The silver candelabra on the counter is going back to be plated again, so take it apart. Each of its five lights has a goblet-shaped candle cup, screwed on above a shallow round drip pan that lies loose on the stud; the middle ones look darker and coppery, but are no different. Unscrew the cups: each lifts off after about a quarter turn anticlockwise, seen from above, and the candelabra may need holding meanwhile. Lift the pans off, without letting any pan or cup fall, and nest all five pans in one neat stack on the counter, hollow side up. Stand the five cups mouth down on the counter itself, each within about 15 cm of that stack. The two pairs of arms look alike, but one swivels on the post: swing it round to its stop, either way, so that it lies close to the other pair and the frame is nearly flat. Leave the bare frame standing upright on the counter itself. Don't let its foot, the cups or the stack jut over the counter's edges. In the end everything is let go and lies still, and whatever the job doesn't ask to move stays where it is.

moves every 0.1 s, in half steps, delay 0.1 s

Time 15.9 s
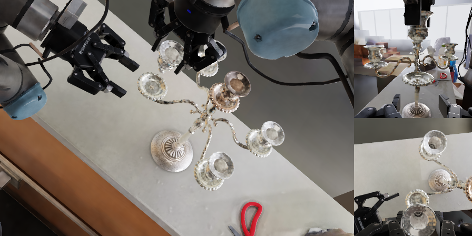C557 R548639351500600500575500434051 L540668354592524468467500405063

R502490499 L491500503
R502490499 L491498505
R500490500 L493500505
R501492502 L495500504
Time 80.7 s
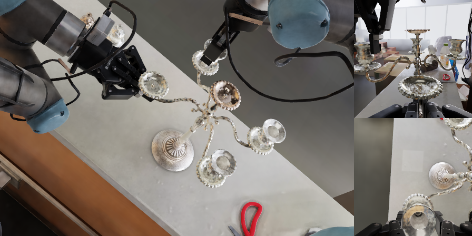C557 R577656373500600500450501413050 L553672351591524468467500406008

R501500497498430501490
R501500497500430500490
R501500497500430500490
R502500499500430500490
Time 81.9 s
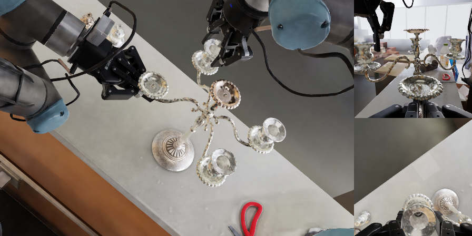C557 R577656372500600500536500407050 L553672351591525468467500406008

R500490500500430500490
R501490502500430500490
R500490500500430500490
R502482499500448500490 L498500501500500500540
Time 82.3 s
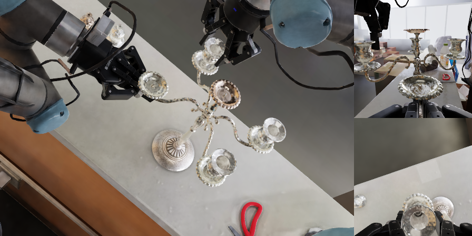C557 R577655372500600500564500423050 L553672351591525468467500406008

R502472499500464500490 L498500501500500500540
R503464501500480500490 L498498501500500500540
R501456502502490499490 L498498501500500500540
R501454502 L487494505500500500540
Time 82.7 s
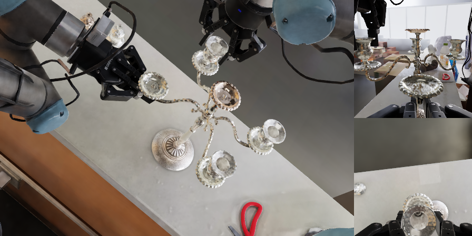C557 R577653372500600499574500433050 L553672351591525468467499406022

R501456502 L477492508502500499533
R503458501 L470488511502500499517
R502460499 L468486512501500497515
R500464500 L468486512499500498512
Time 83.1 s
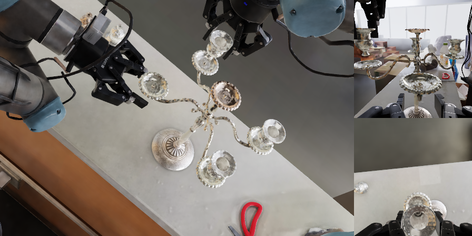C557 R577648372500600500575500434050 L550672351591525468467499406054

R500466500 L470486511
R500470500 L474488510
R500472500 L476488509
R500474500 L477488508
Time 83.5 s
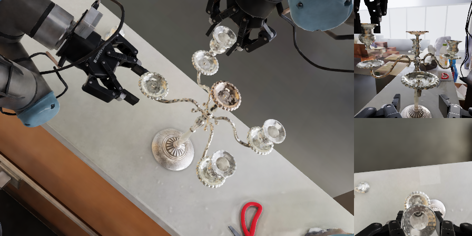C557 R577645372500600500575500434050 L547671353591524468467499406063

R500476500 L479490508
R500478500 L481490505
R500478500 L482490504
R502480499 L484490504
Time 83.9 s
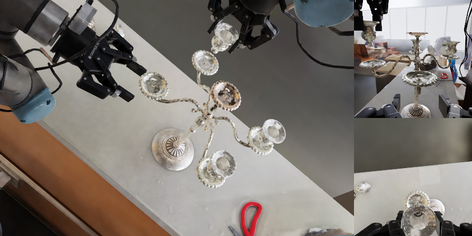C557 R577643372500600500575500434050 L544670354591524468467499406063

R502482499 L485490505
R502482499 L487492505
R503484501 L487492505
R501484502 L489492504
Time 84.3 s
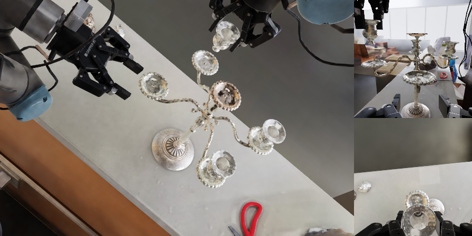C557 R577642372500600500575500434050 L542670354591524468467499406063

R501484502 L491492503
R500486500 L491492503
R502486499 L492492503
R502488499 L492492503
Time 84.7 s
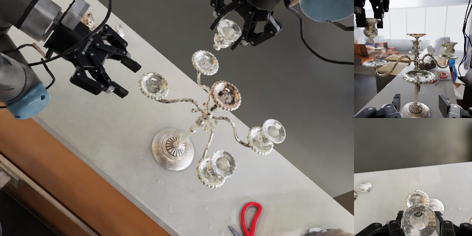C557 R577640372500600500575500434050 L541669355591524468467499406063

R502488499 L492494503
R502486499 L492494503
R500486500 L492494503
R500486500 L492494503
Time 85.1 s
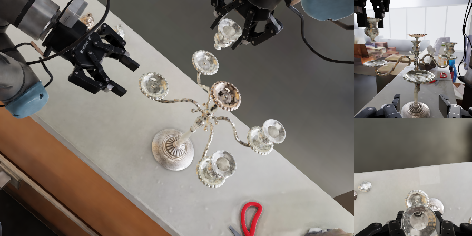C557 R577640372500600500575500434050 L540669355591524468467499406063

R501486502 L492492503
R503486501 L492492503
R502488499 L494492502
R502490499 L496494499
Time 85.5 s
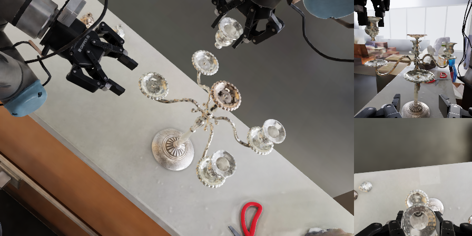C557 R577639372500600500575500434050 L539669355591524468467499406063

R502492499 L496494499
R500492500 L498494501
R500492500 L498496501
R500494500
R500496500
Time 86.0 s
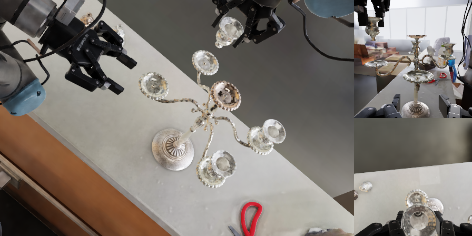C557 R577638372500600500575500434050 L539668355591524468467499406063

hold
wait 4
L502500499504500499500
L500498500509500497500
L499498498521498492500
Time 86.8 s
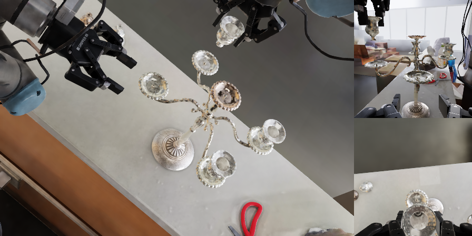C557 R577638372500600500575500434050 L539668356592524468467500406063

L497496497534498488500
L494492496547498483500
L490488497562496477500
L486482497573496473500
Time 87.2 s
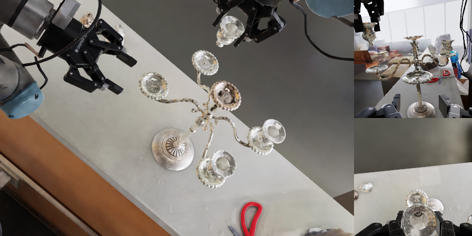C557 R577638372500600500575500434050 L538668356593523472468513406063

L482476498585494469500
L478470497595492468500
L473464497602490465500
L467456497608486465500
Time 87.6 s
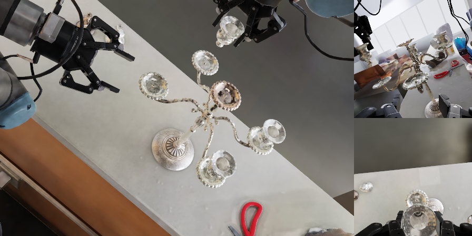C557 R577638372500600500575500434050 L536665355596520481474548416063

L460448495615484464500
L454442496617480466500
L447434494618478467500
L440430492616474468500
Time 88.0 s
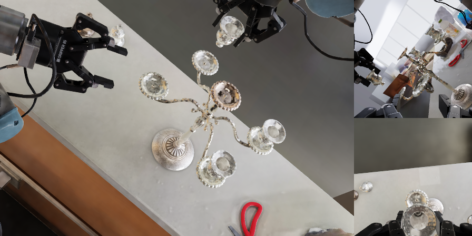C557 R577638372500600500575500434050 L531658355600509496490587452063

L433426492613472471500
L429426492609468473500
L424426491604466475500
L422428490596466478500
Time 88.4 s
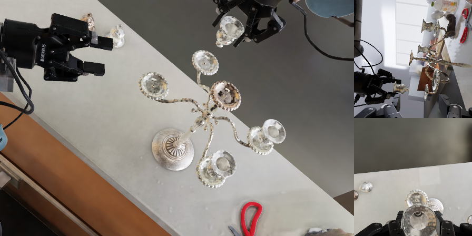C557 R577638372500600500575500434050 L525651354600497508504600492063

L422430490589466480500
L426436489579468484500
L431442491569470485500
L439450490557472488500
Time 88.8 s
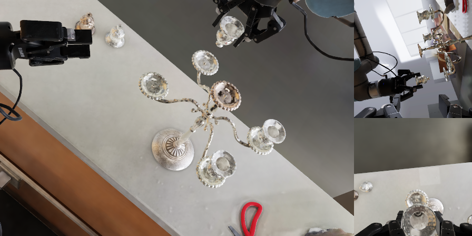C557 R577638372500600500575500434050 L515642353597483518511595531063

L450460493545478490500
L464472494531484493500
L477482496520490497500
L486490497512494498500
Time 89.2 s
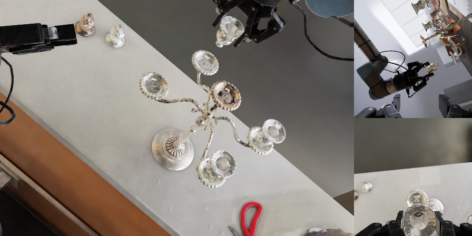C557 R577638372500600500575500434050 L509637352594474523511586550063

L493496498506496500500
L497498499
hold
hold
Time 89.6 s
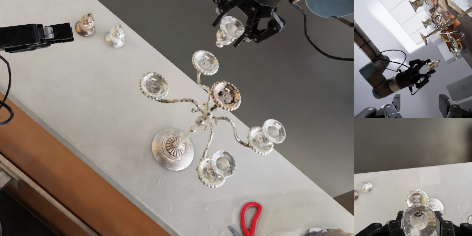C557 R577638372500600500575500434050 L508636352593473524510584554063

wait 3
R496500499496500501490
R478504497491498505490
R453508494481494513490
R421514488470492522490
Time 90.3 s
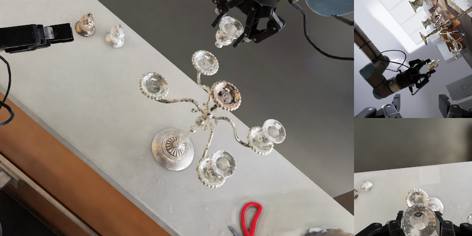C557 R575638372499600498576499435050 L508636352593473524510583554063

R391516482459488528490
R363514474447488534490
R339510463438488540490
R325502453430490543490
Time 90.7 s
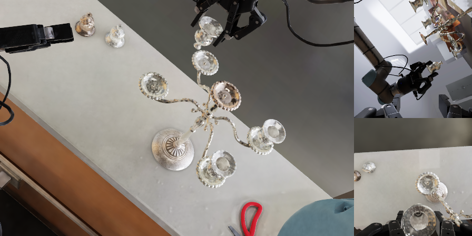C557 R564640370489598483578498438050 L508636352593473524510584554063

R316492446427492544490
R313482443424496543490
R317474443425498540490
R327468446428502535490
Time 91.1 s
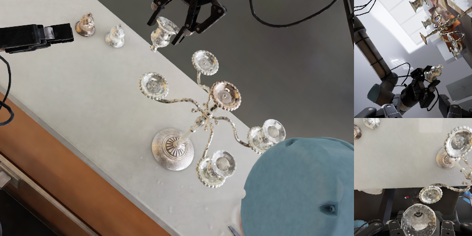C557 R543640364473585454581494442050 L508636352593473524510584554063

R342464451433504531490
R362466459441506524490
R386470469451506518490
R417478477464506513490
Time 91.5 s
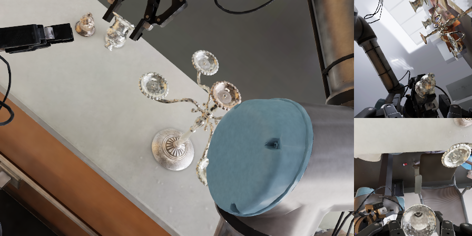C557 R523636358463564433582489444050 L508636352593473524510584554063

R446486486477504508490
R469492492487502505490
R484496497492500503490
R491498499
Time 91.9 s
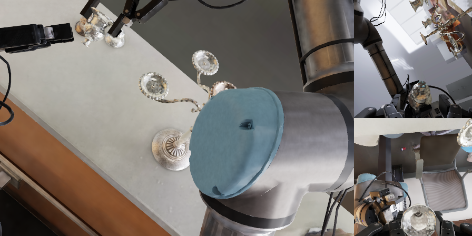C557 R515633355459554427581486444050 L508636352593473524510584554063

hold
hold
hold
hold
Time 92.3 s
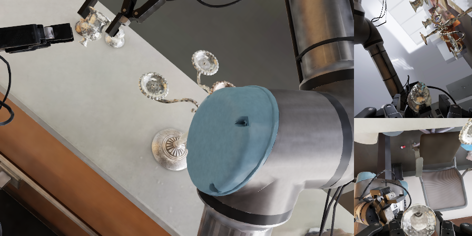C557 R514633355459553426582485444050 L508636352593473524510584554063

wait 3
L511500502
L523498504
L525498504
L532498505500500500492
